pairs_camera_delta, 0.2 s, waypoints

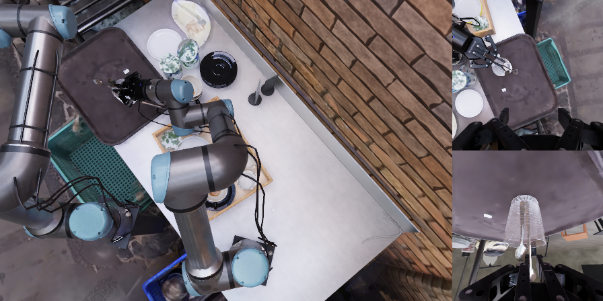R -401 -229 1241, -87 -12 49, -25 94 -22, 16. L -543 -346 1078, 0 22 98, -96 26 -6, 87. Camera 1291, 0 -22 -97

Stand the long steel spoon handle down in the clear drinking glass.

R: position x=+28 y=-4 z=-53 rotation rx=+0.1 ry=-0.1 rz=+0.0 grip=+40 | L: position x=+0 y=+0 z=+0 rotation rx=-0.4 ry=+0.3 rz=+0.5 grip=+1
